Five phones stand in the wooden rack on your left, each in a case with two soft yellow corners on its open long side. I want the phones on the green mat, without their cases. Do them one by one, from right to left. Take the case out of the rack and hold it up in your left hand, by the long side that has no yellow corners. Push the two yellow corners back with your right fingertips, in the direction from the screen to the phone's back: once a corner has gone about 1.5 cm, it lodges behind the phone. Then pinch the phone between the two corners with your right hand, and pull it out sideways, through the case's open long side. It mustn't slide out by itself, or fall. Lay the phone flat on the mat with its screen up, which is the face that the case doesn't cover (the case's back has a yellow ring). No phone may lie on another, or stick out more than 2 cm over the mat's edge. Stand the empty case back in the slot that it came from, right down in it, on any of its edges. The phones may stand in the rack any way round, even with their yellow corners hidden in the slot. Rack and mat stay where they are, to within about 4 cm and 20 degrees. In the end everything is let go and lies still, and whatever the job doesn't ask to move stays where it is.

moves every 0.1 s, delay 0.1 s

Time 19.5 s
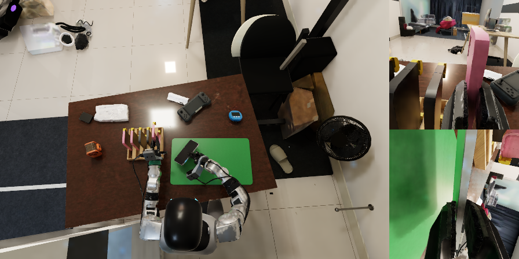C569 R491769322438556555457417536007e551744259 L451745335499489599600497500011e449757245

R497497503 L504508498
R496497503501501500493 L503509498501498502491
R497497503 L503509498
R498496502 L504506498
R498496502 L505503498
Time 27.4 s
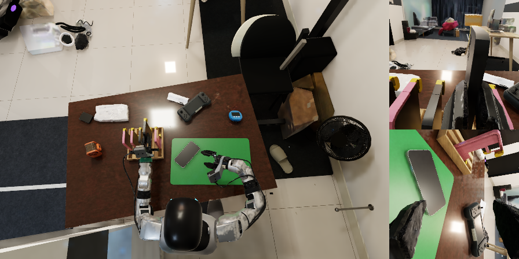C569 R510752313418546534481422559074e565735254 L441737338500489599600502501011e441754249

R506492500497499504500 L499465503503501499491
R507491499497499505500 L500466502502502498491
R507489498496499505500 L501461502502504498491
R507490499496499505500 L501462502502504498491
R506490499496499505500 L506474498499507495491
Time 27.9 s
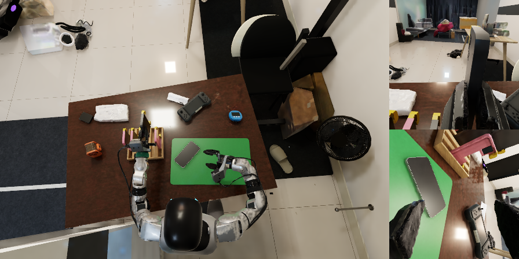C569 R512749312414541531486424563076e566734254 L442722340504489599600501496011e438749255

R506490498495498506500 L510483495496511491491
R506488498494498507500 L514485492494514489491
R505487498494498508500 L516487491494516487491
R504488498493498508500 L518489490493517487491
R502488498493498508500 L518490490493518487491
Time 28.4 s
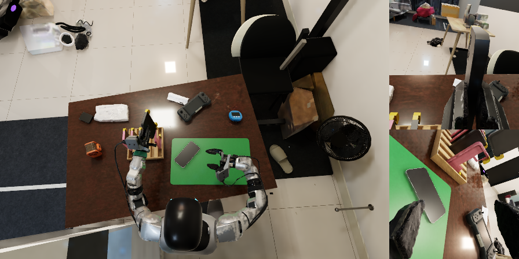C569 R514745311410535525491428569076e566733255 L447718338520498598597486480011e436746259

R501487498493498508500 L519492489493518488491
R500488498494498508500 L519497489492518488491
R500488499494499508500 L520501487492519488491
R499488499493499508500 L520501486492520489491
R499488499493498507500 L520502486493520489491
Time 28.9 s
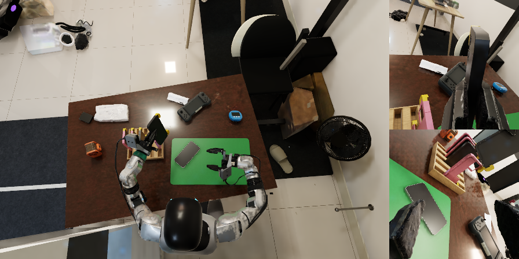C569 R514740310405526519497435576076e566733256 L456719334547507588584466458011e435743261

R498488498493497507500 L521502486493519489491
R498488498494498508500 L521502486493519488491
R499489498493498508500 L521501486493520488491
R499489498494498507500 L521501486493520489491
R499491499495498506500 L522502485492520489491
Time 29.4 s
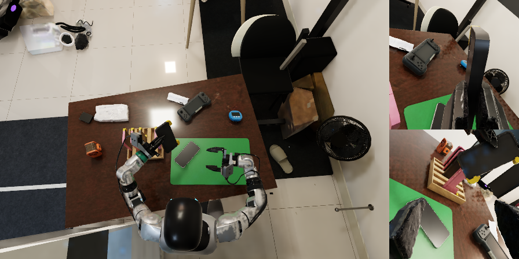C569 R513736309403517515502443582076e566733256 L465724329571510570564448443011e434742262

R498492499496498505500 L522502485492520489491
R499493499497499504500 L522502485492520488491
R499494499497499503500 L521502485492520488491
R499495499 L521502485492520489491
R501497500 L520503486492519489491
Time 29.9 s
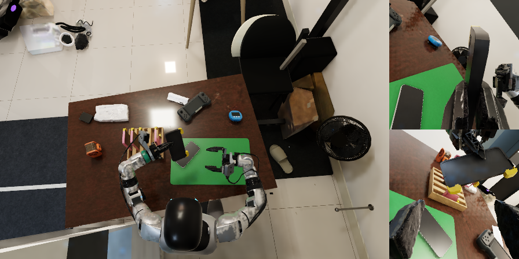C569 R513734309401512512504447585076e566733256 L475728323589507544536431437011e434740264

L520504486492519489491
L519503487492518489491e500491508
L517502489493516490491e501490509
L512499492495512491491
L511496493497511491491
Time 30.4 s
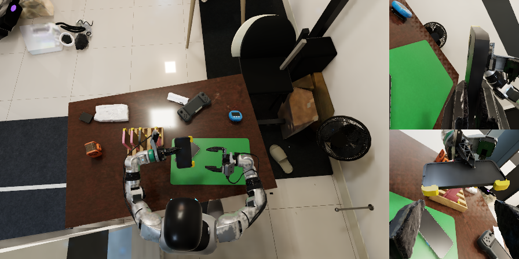C569 R513734309401511512504448585076e566733256 L483733318598501521513420441011e435737267

L508496495498509493491
L507496496498507494491
L506495497498506494491
L506494498499505494491
L506494498499506494491
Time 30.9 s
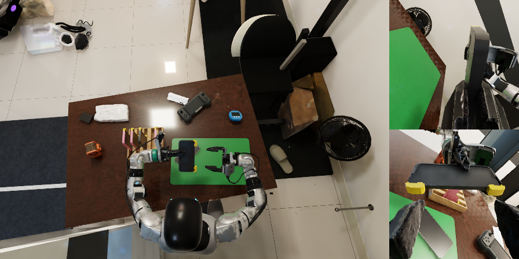C569 R513733309401511511504448585076e566733256 L488735315600495507499416446011e437736270

L506494497499506494491
L504493498500504495491
L502492500501502496491
L501490501502501496491
L500490502502500496491
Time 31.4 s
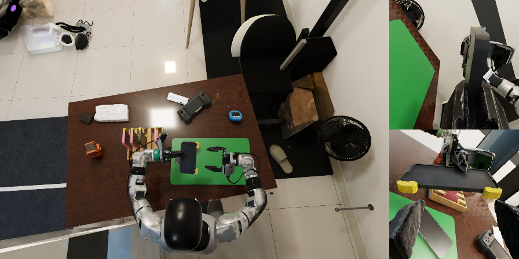C569 R513733309401511512504448585076e566733256 L490737314600492501494414449011e438735271

L500490502502500496491
L500490502502500496491
L500492502501500497491
L499494501
L500496500
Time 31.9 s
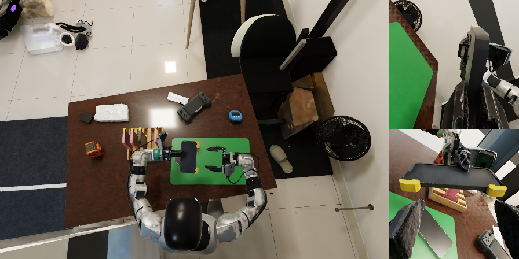C569 R513733309401511512504448585076e566733256 L490735314600490501492415448011e438735271

L500497500
hold
hold
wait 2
R488497492499500500500
R476493483497499500500
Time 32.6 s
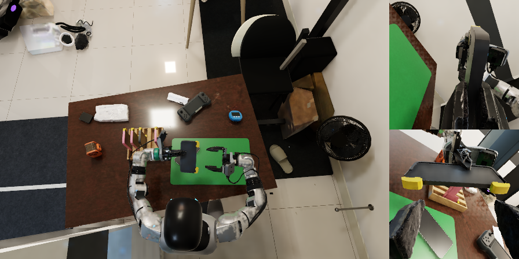C569 R513733309401511512504448585076e566732256 L490734314599489501491415448011e438734272

R474494481497498500500
R476499487
R479503493
R487509499
R494512503
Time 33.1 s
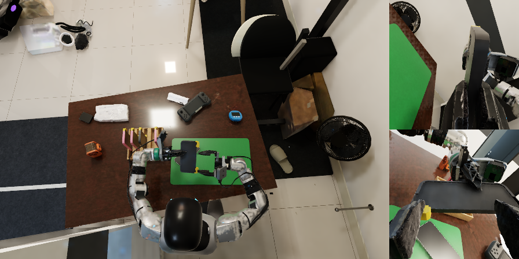C569 R503732304401511510503451587076e567732254 L490734314599489500491415448011e438734272

R500515508
R501518510
R502518509
R502515507
R500494494
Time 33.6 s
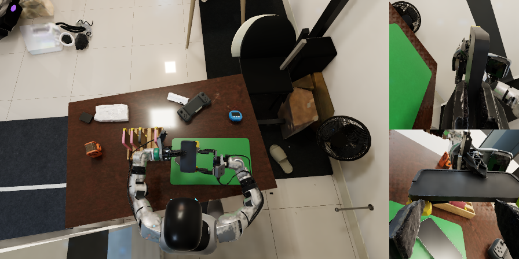C569 R503738307401511510504451587076e564735257 L490734314599489501491415448011e438734272

R497475483
R496468496
R496470517
R499479527
R503496521
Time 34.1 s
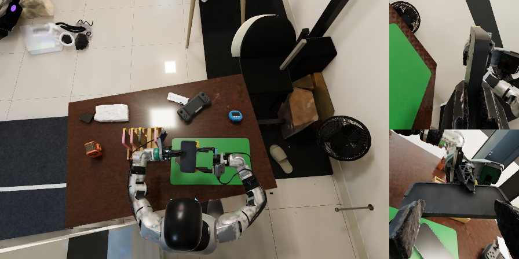C569 R502729308401512509502450586076e565731258 L490734314599489500491415448011e438734272

R503506512
R503513510
R502516510
R501516510
R502515508
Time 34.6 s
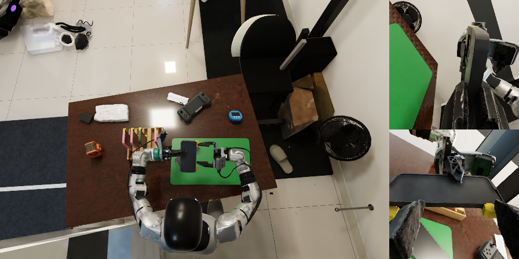C569 R503732314401510510504451587076e561732262 L490734315599490501492415448011e438734272

R501507501
R500501496
R499499491501500499460
R499501490500500499460
R498502490500499500473
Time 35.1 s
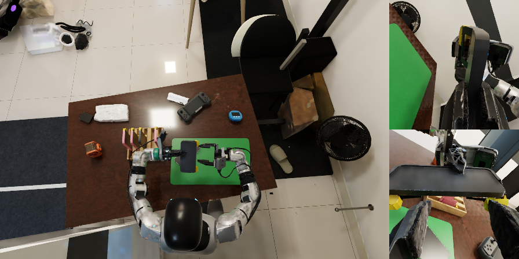C569 R504734314401511511504451587052e561733262 L490734314599489500491415448011e438734272

R498501491500499500492
R499502491
R499502491
R499501494
R499500497
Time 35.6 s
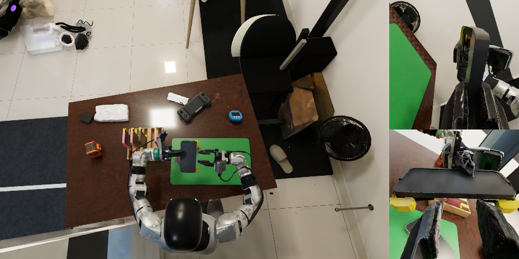C569 R504734310401512510503451587035e563733259 L490734314599489500491415448011e438734272

hold
hold
hold
hold
hold
hold
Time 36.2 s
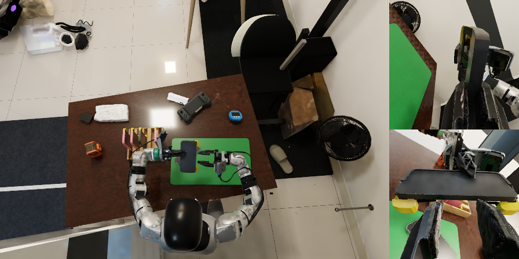C569 R504734310401512510503451587035e564733258 L490734314599489500491415448011e438734272

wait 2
R500500500501508500500
R500500500501516500500
R499498499523511496500
R497495500546503491500
R499496500560497487500
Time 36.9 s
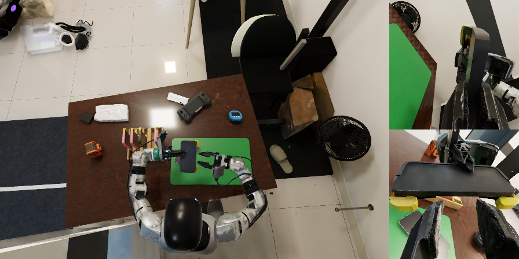C569 R504734310404512525512439578035e566734254 L490734314599489500491415448011e438734272

R501500499562496485500
R501502498562496484500
R502503498561496483500
R503504499561497483500
R505506501560498482500e480514504
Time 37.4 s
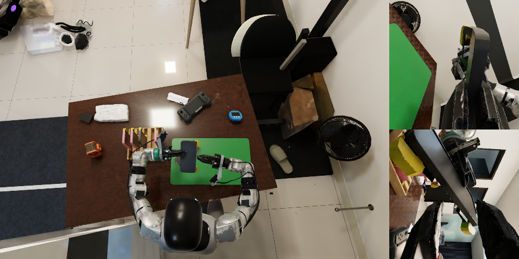C569 R502730306404504528494400494035e559739259 L490734314599489500491415448011e438734272

R499509504538493487500e496496509
R490508505520485491500
R482507503505487496500
R482510500499493498500
R487506499499498499484e501497502
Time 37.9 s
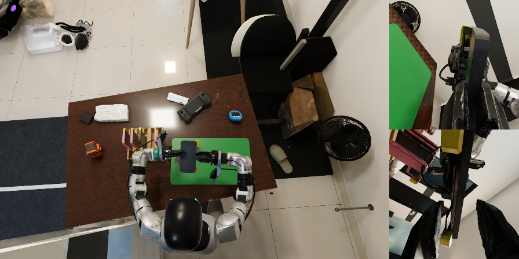C569 R499731306402505517487414451035e555737264 L490734314599489500491415448011e438734272

R492502499500499499484e505494501
R495499499499499501479
R495499498499498502486
R497500499500499500495
R498501500
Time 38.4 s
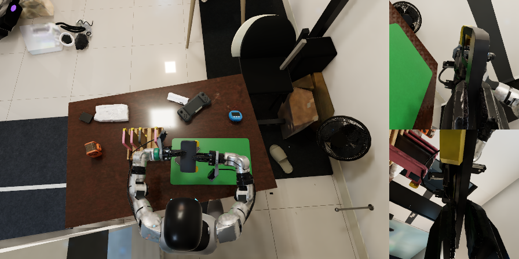C569 R497732306401505516488414451008e556737264 L490734315599490501492415448011e438734272

R498501500
R498501500
R498501500
hold
hold
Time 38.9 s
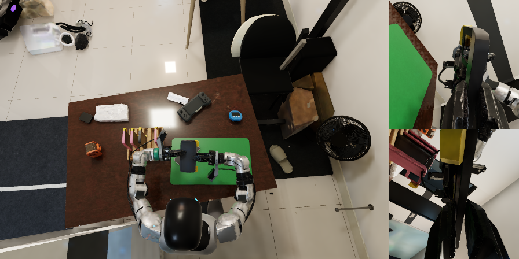C569 R497732306401505516488414450008e556736264 L490734315599490501492415448011e438734272

hold
R502500499
R505500498
R512500498
R517500498e516488495
R522500498e520485493
R524500498
R528499499
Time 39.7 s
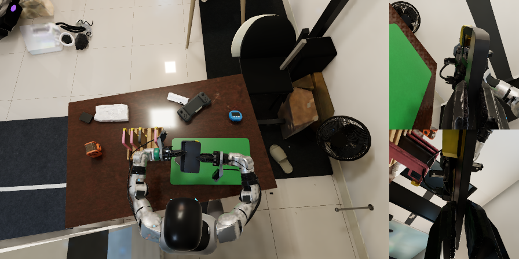C569 R503732305401506515487414450008e561732263 L490734314599489500491415448011e438734272

R533499498
R539499498499501501492
R542498498500501501492e518476491
R533498498500501501493e514478494
R518499500500502502493 L497500502502497501491
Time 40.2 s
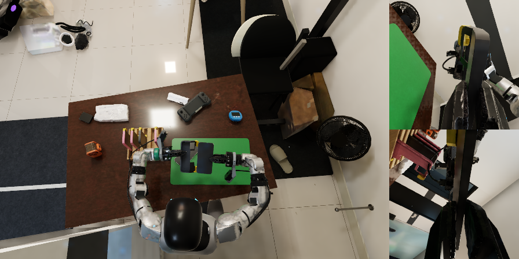C569 R518732304402508516485414451007e567726260 L490734314599488500490415448011e438735271

R505496499499501504493 L495500503503494502491
R507497503498505503493 L490497506505489503491
R509500504496508502493 L486494509507485503491
R512501506495512502493e507496489 L482491511510482503491
R513500507496513503493e508496488 L480490512511481504491
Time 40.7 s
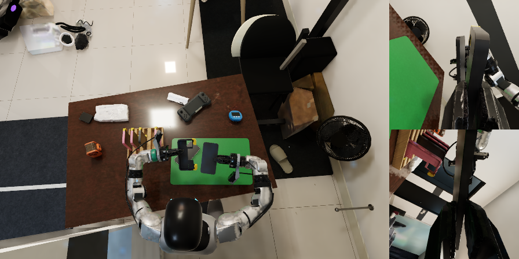C569 R522735304403510522481411458008e570724257 L486732316599491512500419441011e436737268

R512501507496513503493 L479489513512480504491
R511502507495513503493 L478489513512480504491
R511500509495513503493 L478489513511479504491
R509498511496514503493 L478490513511479504491
R507500512496514503493 L478490513511479504491
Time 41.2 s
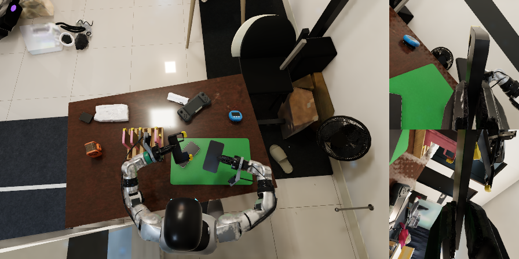C569 R526740308409514540474408472008e572724252 L477726321592492539523431431011e433741261

R505501512496514503493 L478491513511479504491
R504500513497514503493 L478491513511479504491
R503500513497514503493 L477491513511479504491
R503500513497514503493 L477493514510478505491
R504500514496514503493 L476493514510478505491
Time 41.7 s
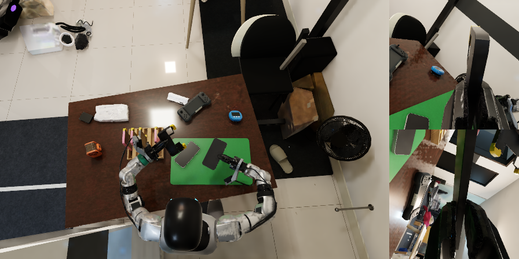C569 R528746313419520556469406489008e572727248 L468720325578486562546446430011e433745257

R504500514496514502493 L476494513510478505491
R504501514496514502493 L476494513510478505491
R504501513496514502493 L476495513510478505491
R505501513496514503493 L476495513510478505491
R505501513497515503493 L476498511510478506491
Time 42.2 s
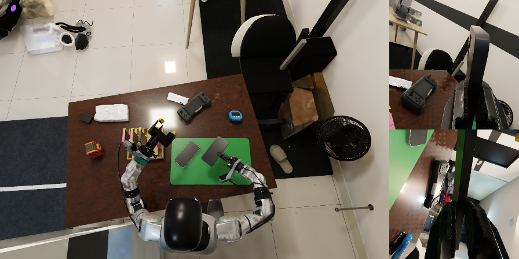C569 R528751318432528568467406506007e571731246 L459714329557477579569461439011e435748254

R505502514497515502493 L477500510510478507491
R506502514496515501493 L479504508510479509491
R506502514496515501493 L481508507510480510491
R506503513496515502493 L482509506510480510491
R506503513496514502493 L482510506510481510491
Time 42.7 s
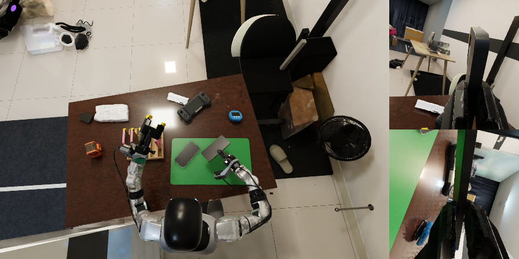C569 R530757323447535577470407522007e569735244 L449712331534466587587477457011e439751253

R506504512496514501493 L483511506510481511491
R506505512496514500493 L483512505509481511491
R505505512496514500493 L487519505505483511491
R505506512495514500493 L490525504502484510491
R505505511496513500493 L495537504495487508491
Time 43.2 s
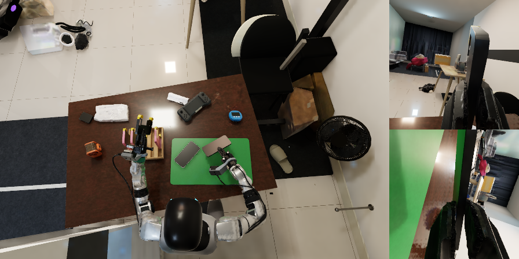C569 R532762328464544582477410538007e566740245 L442714332515455588598493479011e443754252

R505504511497513499493 L499545504489490506491
R505501509499510499493 L502539503489493504491
R504500508499509499493 L504539502488494503491
R504501508499509499493 L504543502487494503491
R503501509499508499493 L505543502487495503491
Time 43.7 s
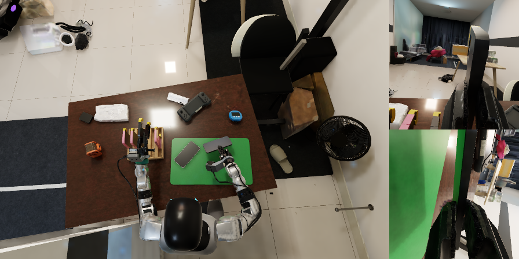C569 R533767331477552582484415549007e562743247 L440728333505466594600496493011e446756248

R504500508500507499493 L505539502488496503491
R505500507500506499493 L505534501490497503491
R504499506500505499493 L505531501491497503491
R504497506501504499493 L505527500492497503491
R503496505502504499493 L505522499493498503491
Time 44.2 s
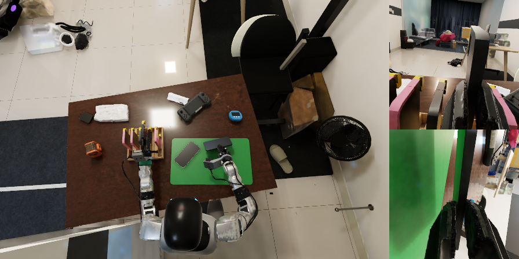C569 R534769333485556581488417555007e559745249 L440740335499479598600497500011e448757246

R503496504502503499493 L505518498494499502491
R502495505503502499493 L505517499495499502491
R502494505503502499493 L505517499495499502491
R502495505503502499493 L505517499495499502491
R502495505503502499493 L505515498495500502491
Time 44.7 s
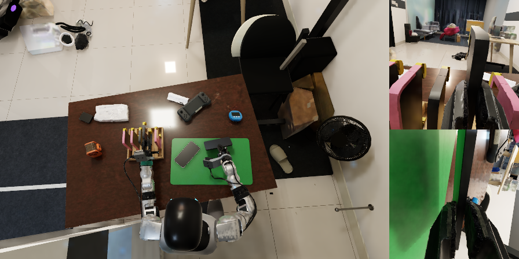C569 R534770334488558581490418557007e558745249 L440745335496484599600497503011e449757246

R502495504503502499493 L505515498496500503491
R502494504503501499493 L505513498496500503491
R502493504503501500493 L505510498497500503491
R501493504503500500493 L506507498
R502493503503500500493 L506507498
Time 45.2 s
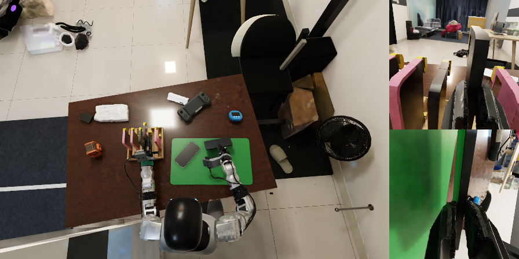C569 R534771334489558580491419558007e557745250 L440747335496487599600498504011e449757246

R502494503503500500493 L506507498
R502494503503501500493 L506506498
R501496502 L505504498
R500498501 L502502499
hold
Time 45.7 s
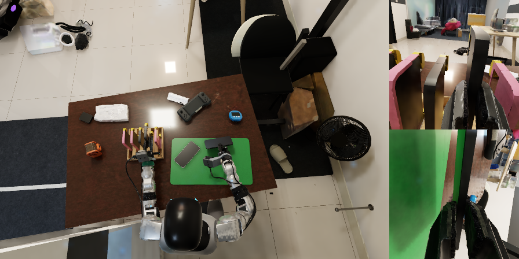C569 R535769335490556582491417556007e557745250 L441749335496489599600500504011e449758245

hold
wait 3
R500507500 L499507500500499499491
R500513500 L498513500
R501518499 L498519500
R500518498 L498520500
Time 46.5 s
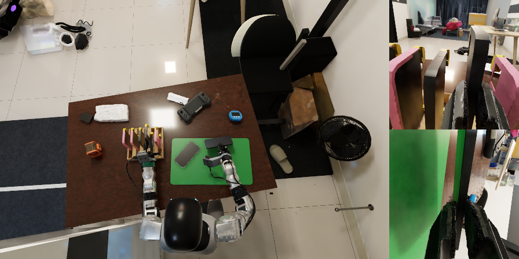C569 R535771335490555583492416554007e556746250 L441752334495489599600499505011e450758245

R499514497 L499518500
R499512497 L499516501
R499508497499499499514 L500511501
R499506497 L500508501
R499505496498499499516 L500503501500499499514
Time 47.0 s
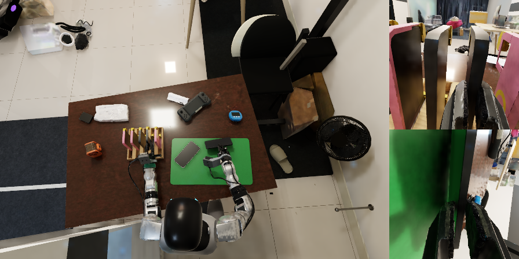C569 R535774335490554583492416554015e556746250 L441759334495489599600499505011e451758246

R500506494498499499507
R500506492498499499519
R501504491498499500517 L499499501500500500494
R501503488498499500511 L500499500
R502503486 L500499499500500500504
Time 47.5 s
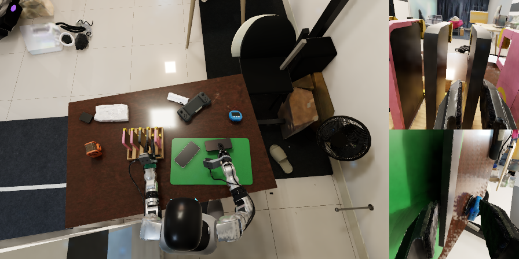C569 R535775333489555583491416554042e556747248 L441760334495489599600499505019e451758246

R503501485 L500499493501500500509
R505498484 L500500487500500500507
R504492486 L501501480
R503485488 L502499477
R502477493 L498499482501500500500
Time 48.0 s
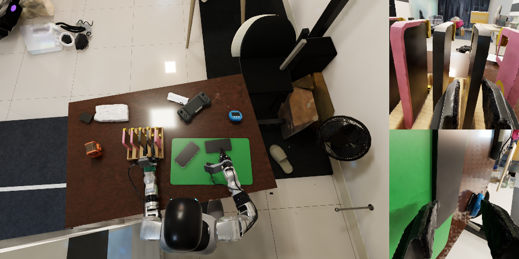C569 R536773327489555583491417554044e559746243 L440760329494489599600499506026e451759242

R502477495 L494498488501499500500
R502480497 L492499492
R502489498 L493500494
R502496498 L490501496500498500500
R502502498 L488501497
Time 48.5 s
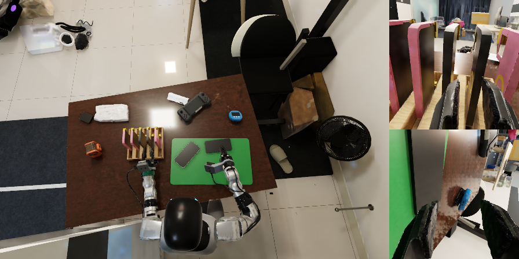C569 R536763326489555583490416554044e561745242 L439759325493488599600500507026e451759237

R502503498 L486502498
R502504498 L487504498
R502503498 L488504499
R502503498 L489502499
R501502499 L489501499500498499500
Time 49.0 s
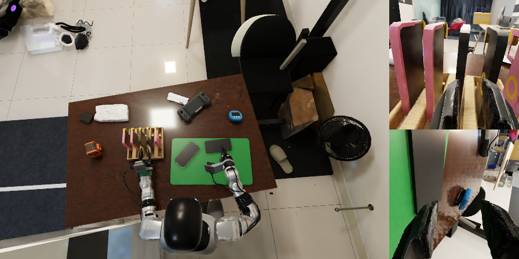C569 R536763326489555583491417555044e561745242 L434759325492488599600500508026e449759237

R501502499 L490501499
L493501499
L496502499
L497501499
L497501499
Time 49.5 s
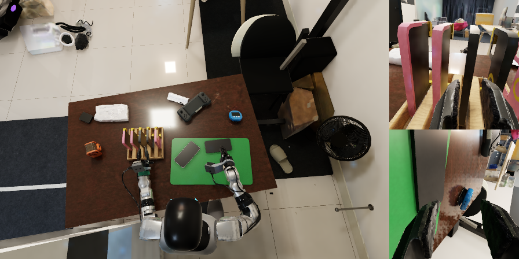C569 R536764326489556582491417555044e561745242 L432759325491488599600500509026e448758238

L497501499
L498501499
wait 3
R499499500 L499501505499501501500
R499498499500499501500 L499501510499502501500
R499496498499498503506 L499501519500504500500
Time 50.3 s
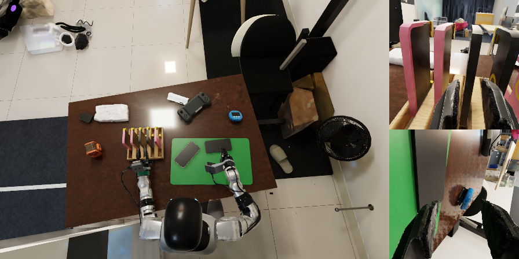C569 R537764326489556582491417555044e562744242 L432759326492488599600500509026e448758239

R498495498499496504506 L499501523500504499500
R497493497498495506507 L498502520
R496492496497494507500 L499503514
R496491495497493509505 L500502507499500500474
R495490494497492510500 L500500503500500501474
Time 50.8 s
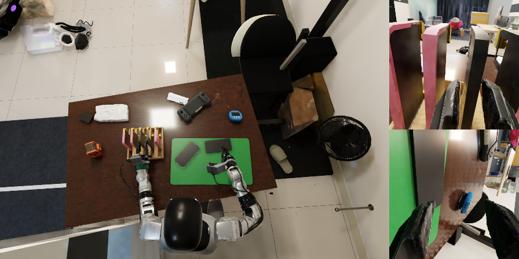C569 R536762325480557580493418557054e564743242 L431760333495489599600499505019e447756247

R496490493496492510505 L501499501500501501488
R497489494496493510500 L501499501500501500491
R497490494496493510505 L501499502500500500491
R497490494496493510500 L501499502500500500491
R497490494496492510505 L500493501
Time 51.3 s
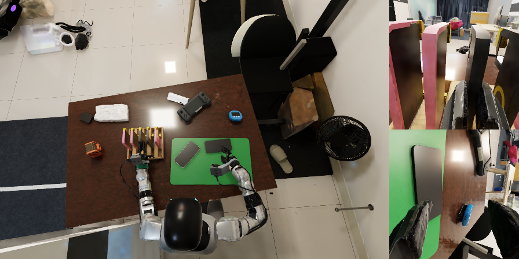C569 R535757322464557574498421561061e567739241 L431760334496489599600500504011e446756248

R497490494496492510500 L501487501
R497489494496492510505 L501473502
R497488495496493509500 L502459503503502500491
R498491496498495507500 L502464502504502500491
R498492497498496506500 L503464504505502500491
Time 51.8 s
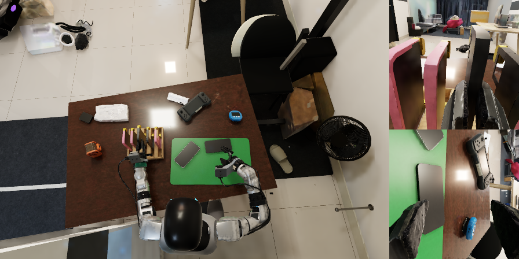C569 R533754320448555565501424565068e569737242 L431752335496490599600500504011e444756246

R499492497498496506500 L501462505505503499491
R499492497497495507500 L501454506506503499491
R499491497498495507507 L501450507507504499491
R499491497498495507507 L500450507507503499491
R499491496498495506500 L499451507507503498491
